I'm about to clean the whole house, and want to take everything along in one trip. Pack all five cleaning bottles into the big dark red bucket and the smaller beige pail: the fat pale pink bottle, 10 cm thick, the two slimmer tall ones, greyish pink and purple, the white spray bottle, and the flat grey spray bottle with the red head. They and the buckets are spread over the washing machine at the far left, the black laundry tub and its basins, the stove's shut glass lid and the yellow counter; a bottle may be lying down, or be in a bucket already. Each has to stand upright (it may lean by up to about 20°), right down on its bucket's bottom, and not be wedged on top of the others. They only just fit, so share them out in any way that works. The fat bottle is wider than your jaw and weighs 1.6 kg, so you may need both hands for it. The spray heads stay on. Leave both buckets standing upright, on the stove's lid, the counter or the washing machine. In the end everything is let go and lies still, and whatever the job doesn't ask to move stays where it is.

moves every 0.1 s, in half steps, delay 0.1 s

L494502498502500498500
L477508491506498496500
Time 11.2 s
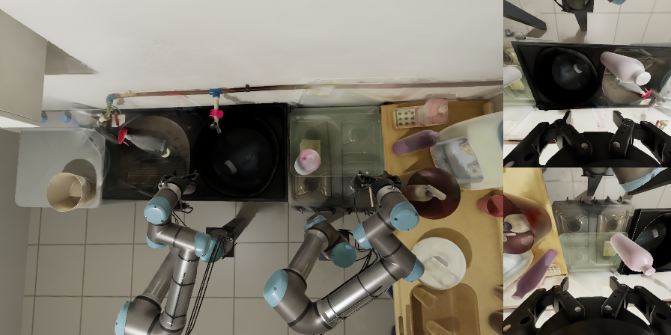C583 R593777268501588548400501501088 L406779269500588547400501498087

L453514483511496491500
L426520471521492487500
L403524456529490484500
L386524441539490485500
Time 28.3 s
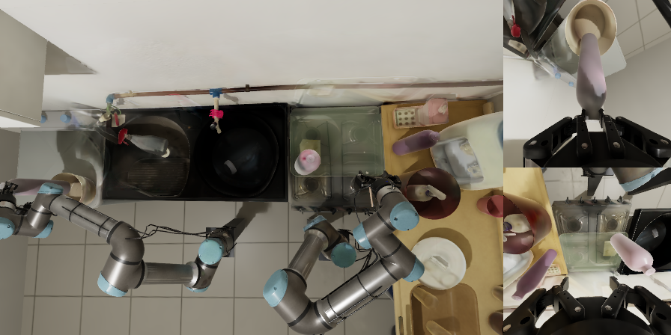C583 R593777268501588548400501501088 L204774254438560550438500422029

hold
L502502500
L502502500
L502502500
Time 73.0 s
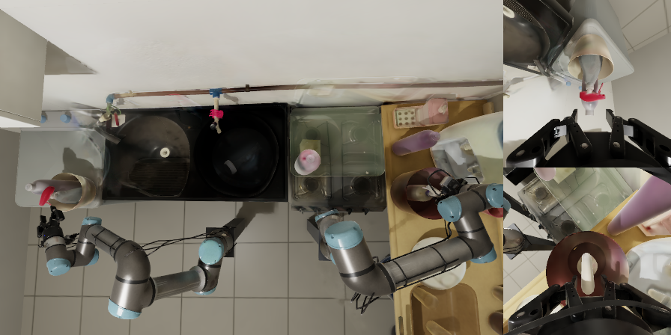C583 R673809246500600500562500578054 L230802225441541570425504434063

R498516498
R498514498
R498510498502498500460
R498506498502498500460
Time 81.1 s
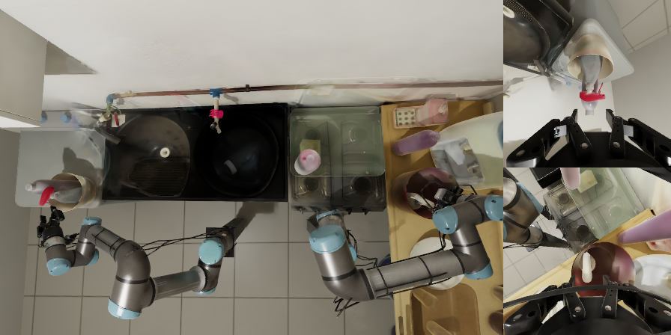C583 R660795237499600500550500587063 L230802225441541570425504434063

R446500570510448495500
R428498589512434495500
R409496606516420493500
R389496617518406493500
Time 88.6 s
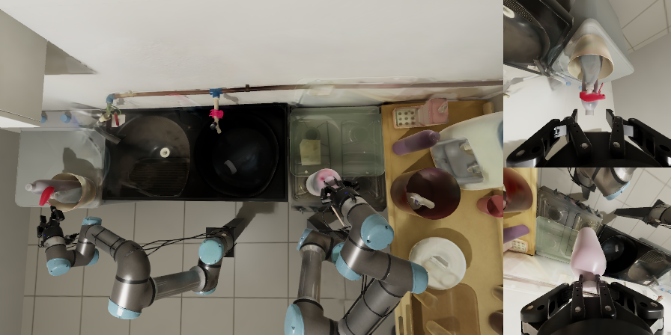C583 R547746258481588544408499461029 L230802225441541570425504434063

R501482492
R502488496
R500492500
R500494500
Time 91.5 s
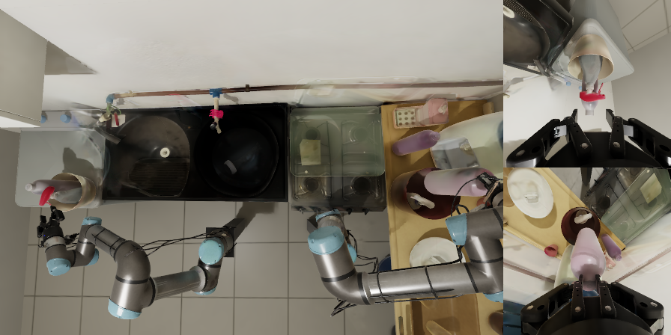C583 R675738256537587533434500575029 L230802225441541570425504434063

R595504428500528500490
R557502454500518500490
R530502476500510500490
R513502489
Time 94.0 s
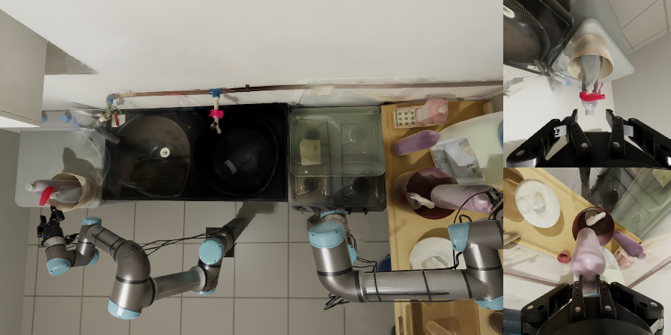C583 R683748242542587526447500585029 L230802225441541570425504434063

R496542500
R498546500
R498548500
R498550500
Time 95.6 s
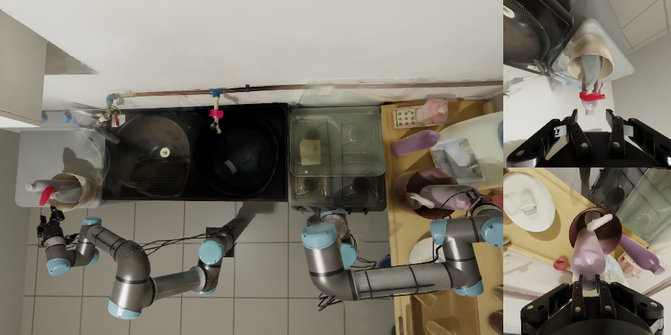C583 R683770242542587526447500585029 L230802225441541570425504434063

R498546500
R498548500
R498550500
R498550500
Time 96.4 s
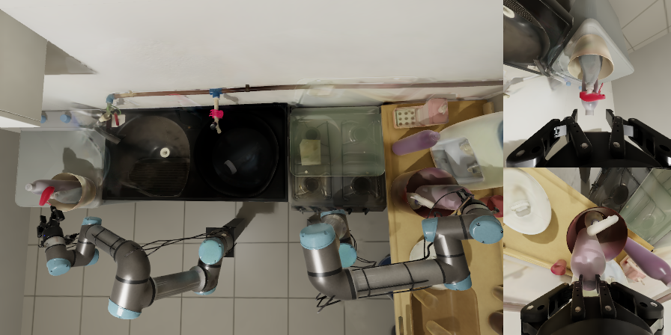C583 R683782242542587526447500585029 L230802225441541570425504434063

R498544502
R498546502
R498542500
R498536500
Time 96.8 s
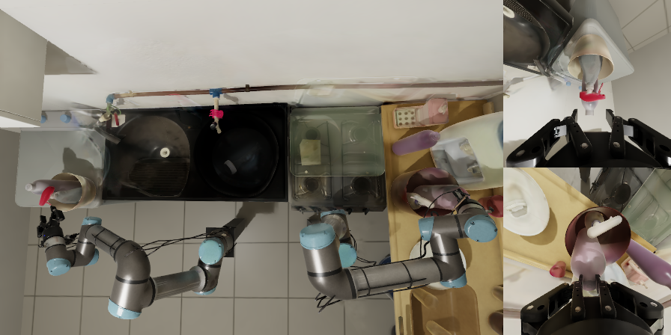C583 R683787242542587526447500585028 L230802225441541570425504434063

R498530500
R498524500
R498522502
R500516502
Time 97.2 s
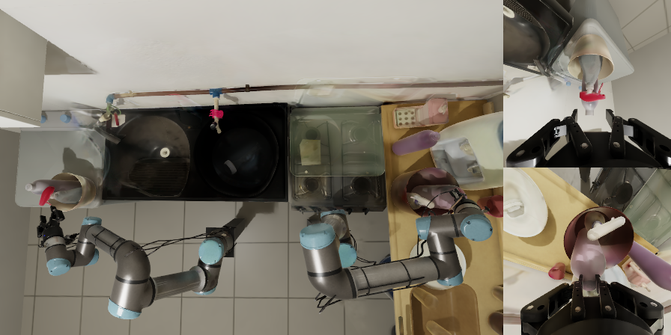C583 R683791242542587526447500585028 L230802225441541570425504434063

R500512502
R500508502500498500521
R498506500500498500521
R498504500500498500521
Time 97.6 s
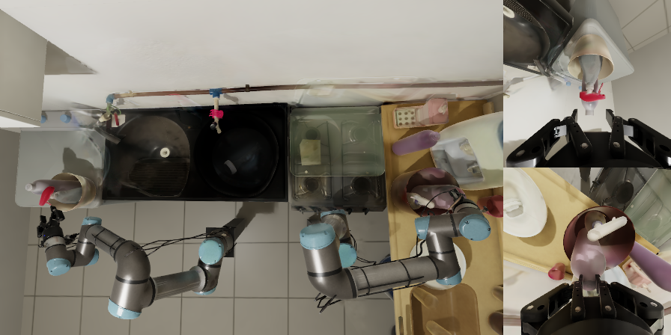C583 R683792242542587527447500585028 L230802225441541570425504434063

R498504500500500500521
R496506500500500500514
R498506500
R498504500
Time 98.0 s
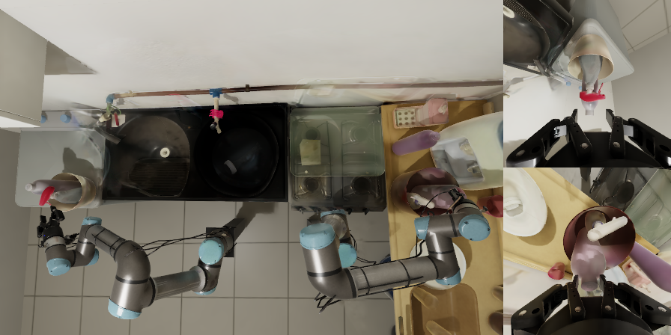C583 R683792242542587527446500584050 L230802225441541570425504434063

hold
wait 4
R496474498
R492450495
R492422495500500500514
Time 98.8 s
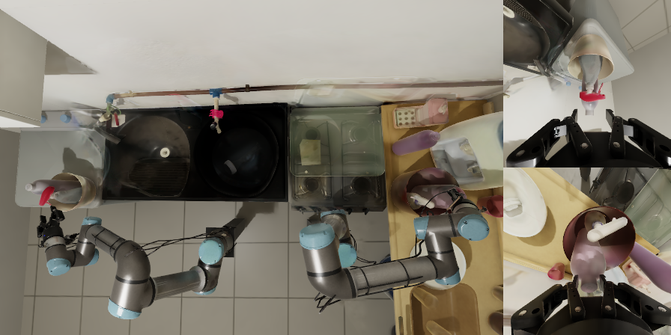C583 R682792242542587527446500584050 L230802225441541570425504434063

R489402493500500500514
R494420494500500500514
R496442496500500500514
R498466498
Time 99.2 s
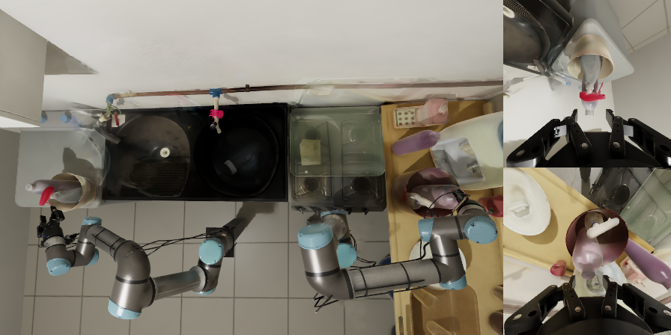C583 R681782242542587527446500584063 L230802225441541570425504434063

R500482498
R500492498
R500496498
hold
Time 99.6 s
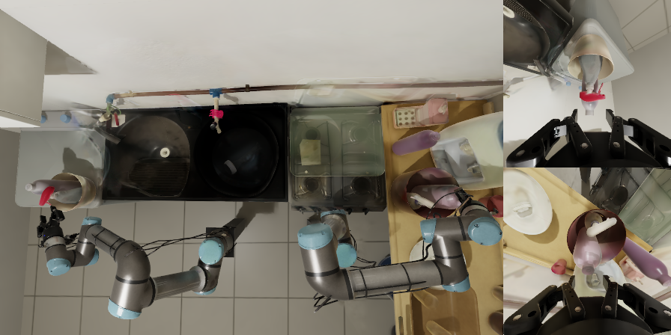C583 R681779241542587527446500584063 L230802225441541570425504434063

hold
R498502526500490500500
R486500595498464502500
R462498689498430502500
R428500779498396502500
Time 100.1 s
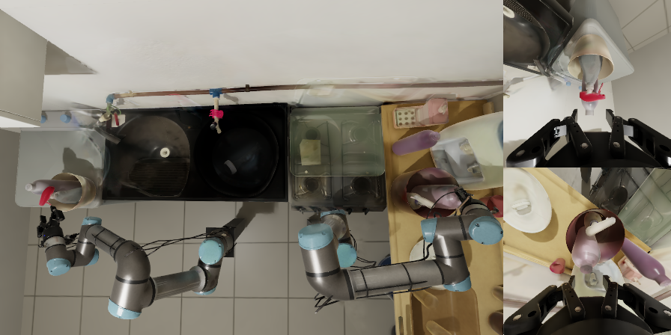C583 R681779245541587529442500581063 L230802225441541570425504434063

R432502743500410500500
R400506775500398500500
R417506702502426500500
R397510709502422500500
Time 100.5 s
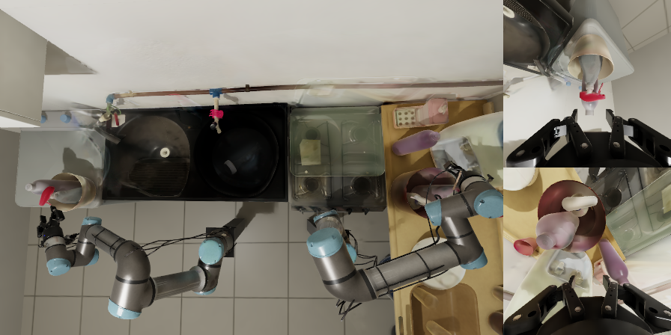C583 R673778275526587542415500553063 L230802225441541570425504434063

R403510677502434500500
R424510631502452500500
R448508588500468500500
R471506548500482500500
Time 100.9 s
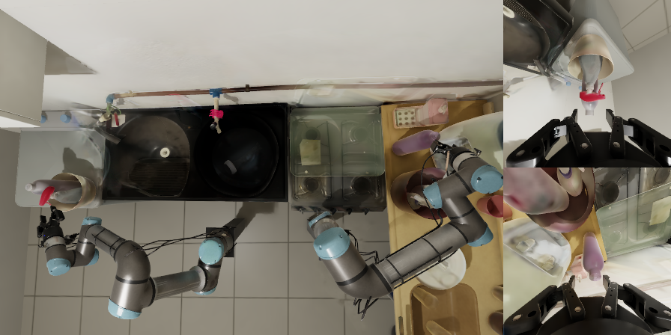C583 R662779297514587548404500528063 L230802225441541570425504434063

R486504525500492500500
R493504512
R494504506
R498502504
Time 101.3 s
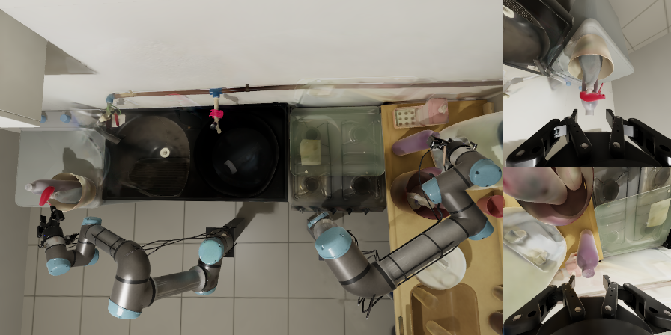C583 R660779301511587549403500523063 L230802225441541570425504434063

hold
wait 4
R502512502
R502522506
R505526508
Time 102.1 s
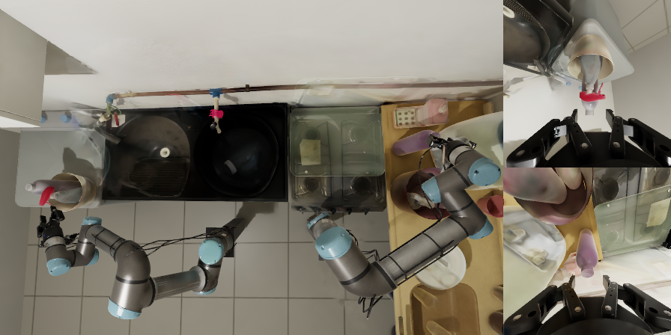C583 R660780301511586549403500523063 L230802225441541570425504434063

R505534512500500502493
R505538514500500502493
R505542516500500502493
R505544518
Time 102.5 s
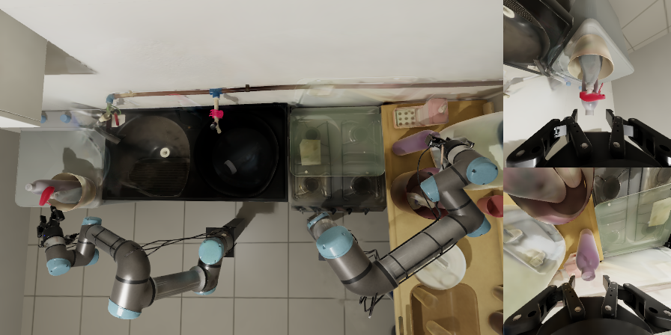C583 R660784303511587549403500523060 L230802225441541570425504434063

R503540516
R503540516
R503542516
R503538514
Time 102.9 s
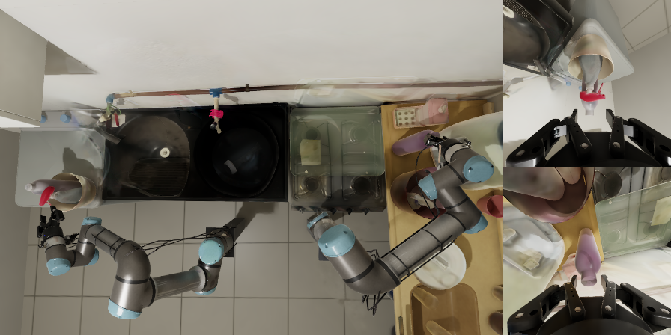C583 R661789304511586549403499523057 L230802225441541570425504434063

R503528510500500502460
R500518506500500502460
R500510504500500502460
R500504502
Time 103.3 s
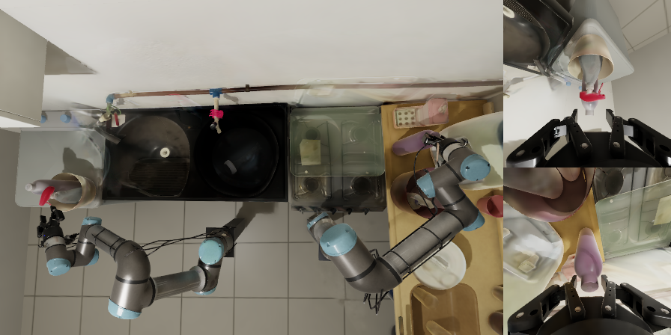C583 R662792306511587549403499523049 L230802225441541570425504434063

R500502502500498500460
R500502500500498500460
R500502500500498500461
R500502500500500500461
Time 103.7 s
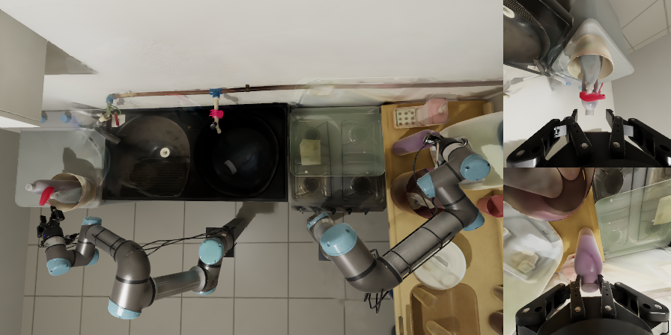C583 R661792306510586549403499523040 L230802225441541570425504434063

hold
hold
hold
hold
hold
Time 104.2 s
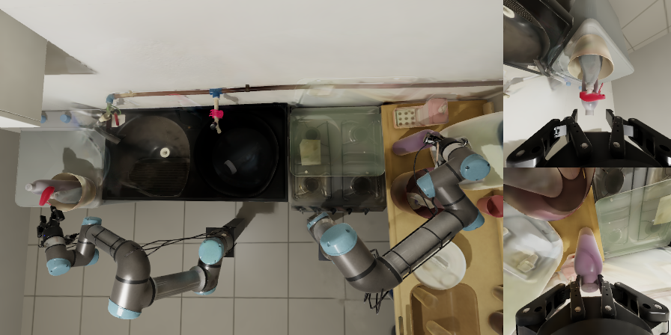C583 R662792306510586550403499523040 L230802225441541570425504434063

hold
R500480498
R500460498
R500418498
R500378500
R500350500
R500332500
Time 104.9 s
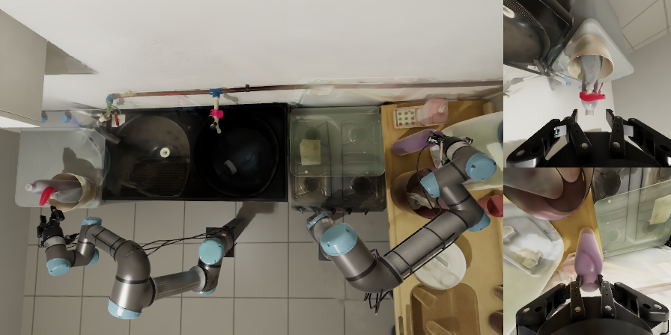C583 R662785306510587549403498523039 L230802225441541570425504434063

R500322498
R500320498
R498320498
R498320498
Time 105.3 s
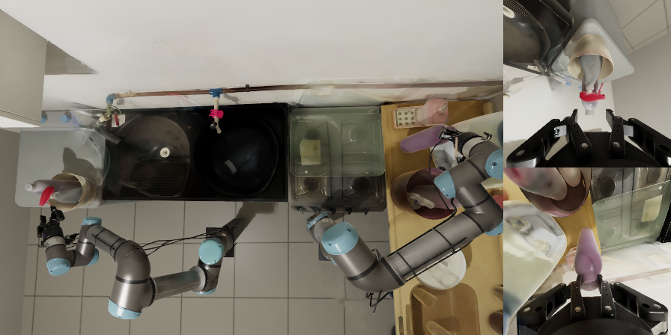C583 R662765306510587549403498523037 L230802225441541570425504434063

R498340498
R498362498
R498402498
R498436498
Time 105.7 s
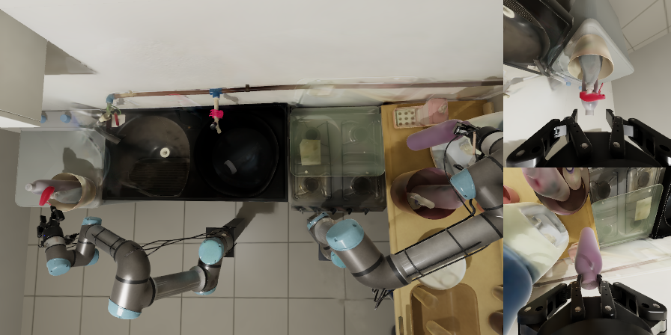C583 R662746306510587549403498523035 L230802225441541570425504434063

R498462498
R500478498
R500486498
R500492500
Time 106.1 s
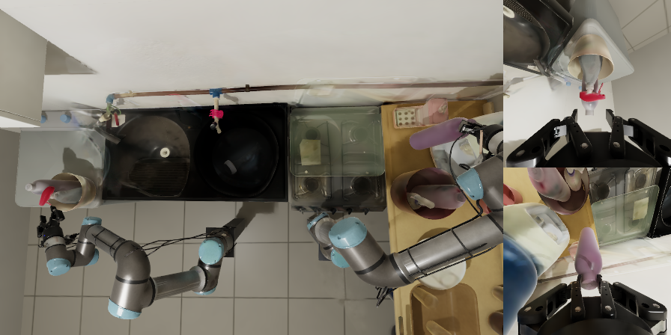C583 R662741306510587549403498523035 L230802225441541570425504434063

hold
hold
hold
hold
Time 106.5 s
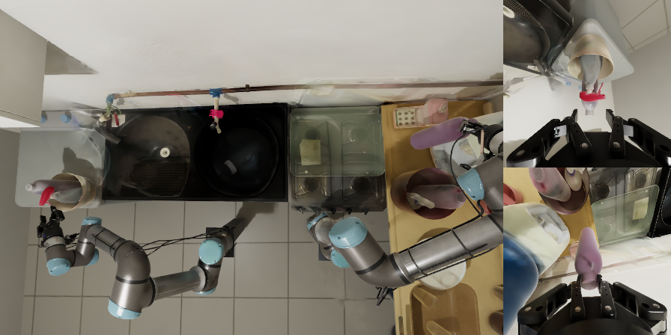C583 R662740306510586549403498523035 L230802225441541570425504434063

R504498474498510500490
R512488409496534500490
R517476325496566500490
R514470255498594498490
R508476289498580498490
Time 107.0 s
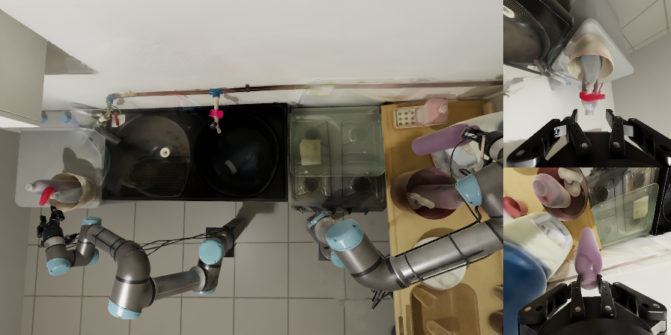C583 R663739297516587547406499535035 L230802225441541570425504434063

R498482284500584498490
R491490324500570498490
R492496372502552498490
R493498418502534500490
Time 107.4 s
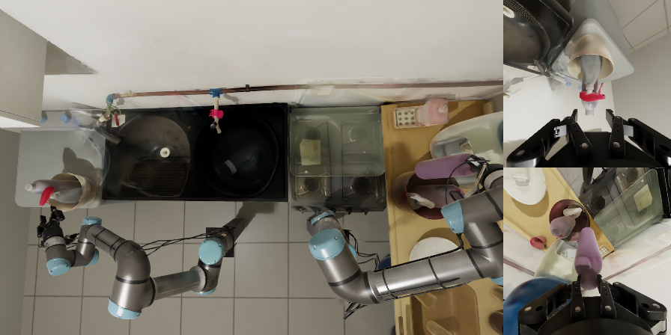C583 R663736271532587538423500564035 L230802225441541570425504434063

R495500454502518500490
R499500478500510500490
R499500490
R500500494
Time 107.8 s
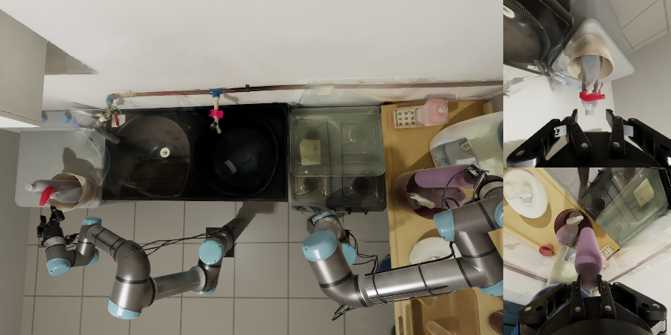C583 R663736263536587535431500572035 L230802225441541570425504434063

hold
hold
hold
hold
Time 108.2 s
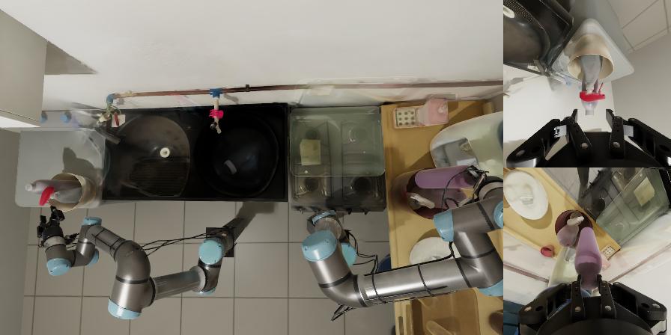C583 R663736263536587534432500573035 L230802225441541570425504434063

hold
R504508494
R507514486502498498490
R512522475
R514522471502498494490
R511530477
R507536484
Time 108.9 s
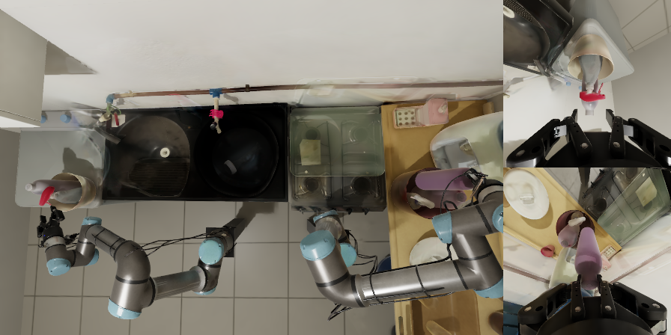C583 R664738260537586534431500573035 L230802225441541570425504434063

R505542492
R504546496
R502548498
R502548500
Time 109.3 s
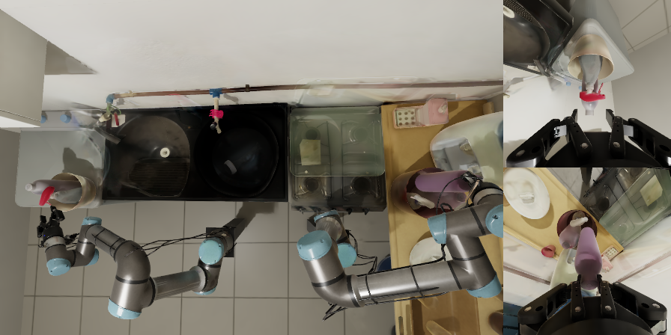C583 R664743259538586535431501572035 L230802225441541570425504434063

R500548500
R500542500
R500542500
R500542500
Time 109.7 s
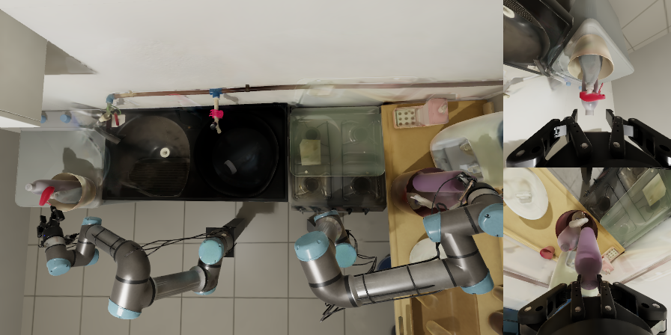C583 R664749259538586535431501572035 L230802225441541570425504434063

R500544500
R500546500
R500548500
R500548500
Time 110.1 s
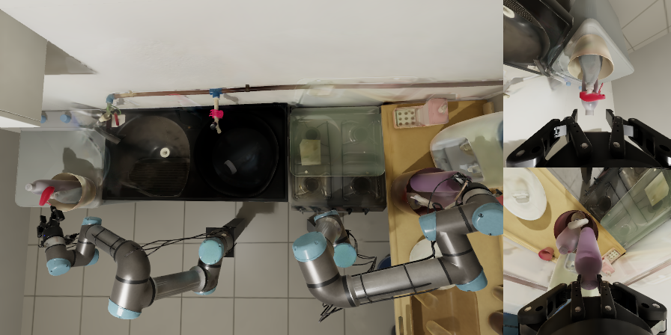C583 R664754259538586535431501572035 L230802225441541570425504434063

R502550500
R502542500
R502542500
R500544500
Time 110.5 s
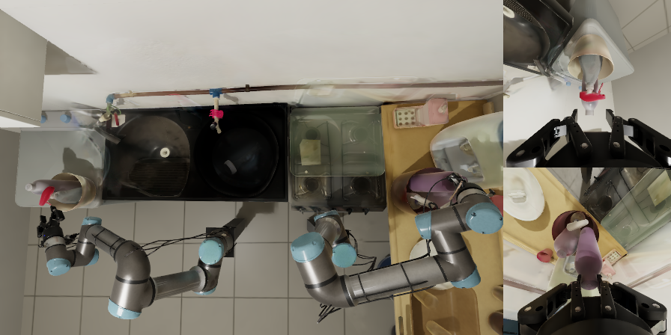C583 R664760259538586535431501572035 L230802225441541570425504434063

R500546500
R500548500
R500548502
R500548502
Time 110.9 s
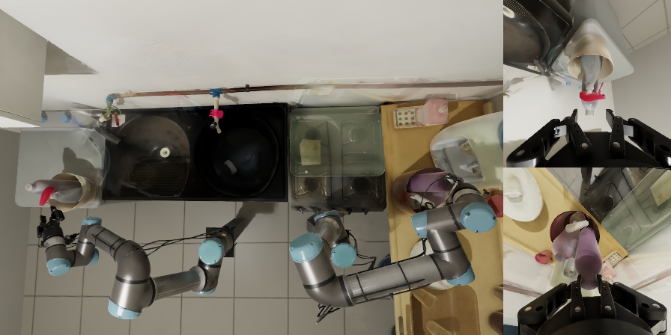C583 R664765259538586535431501572035 L230802225441541570425504434063

R500548502
R500542500
R500542500
R500544500
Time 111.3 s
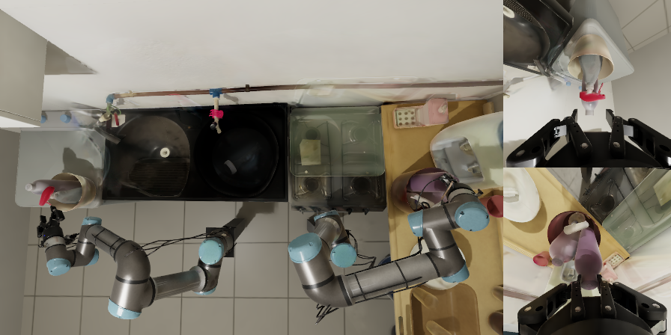C583 R664771259538586535431501572035 L230802225441541570425504434063

R500546500
R500546500
R500544502
R500540502
